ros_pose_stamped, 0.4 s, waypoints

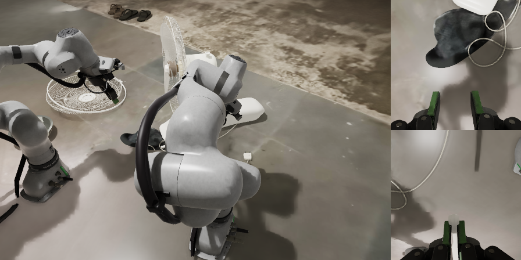R 204 -274 279, -20 29 -94, -80 -60 -2, 11. L 266 157 322, 25 -13 -96, -50 -87 -1, 39. Camera -518 -479 1008, 70 22 -68, 31 -95 0
right_pose: {position: {x: 0.2041, y: -0.2741, z: 0.2790}, orientation: {x: -0.882, y: 0.437, z: 0.157, w: 0.088}}
right_gripper: {position: 0.0108}
left_pose: {position: {x: 0.2663, y: 0.1569, z: 0.3216}, orientation: {x: 0.957, y: -0.254, z: 0.139, w: 0.033}}
left_gripper: {position: 0.0395}

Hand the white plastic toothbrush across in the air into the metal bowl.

right_pose: {position: {x: 0.1710, y: -0.2554, z: 0.3034}, orientation: {x: -0.874, y: 0.455, z: 0.152, w: 0.079}}
right_gripper: {position: 0.0004}
left_pose: {position: {x: 0.1798, y: -0.0047, z: 0.3321}, orientation: {x: 0.914, y: -0.355, z: 0.181, w: 0.077}}
left_gripper: {position: 0.0463}
